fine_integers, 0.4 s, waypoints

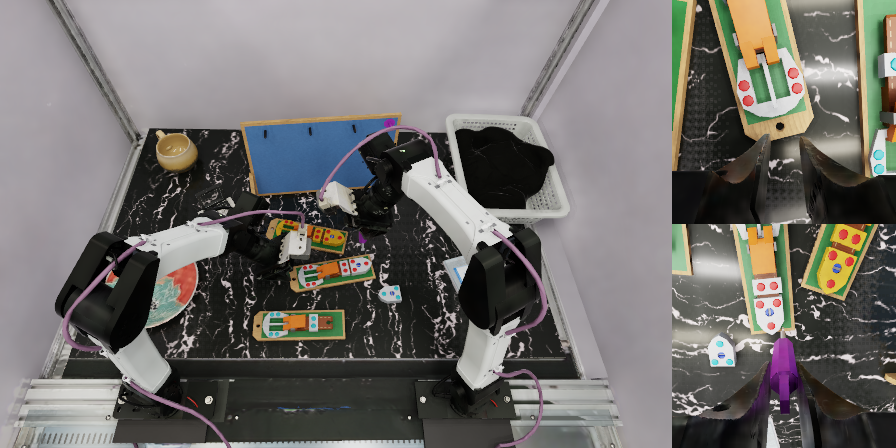R 321 -103 161, -3 43 -90, 99 12 3, 17. L 271 71 50, -5 -70 -72, -100 5 2, 22. Camera -124 -21 889, 54 -2 -84, 0 -100 2
32104,-10275,16053,-18414,-20991,-4426,1658,27145,7061,5018,17198,-17912,6795,2170

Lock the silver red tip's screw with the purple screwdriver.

30834,-9614,13727,-17029,-21073,-4279,80,27230,6979,5097,17189,-18024,6777,2230
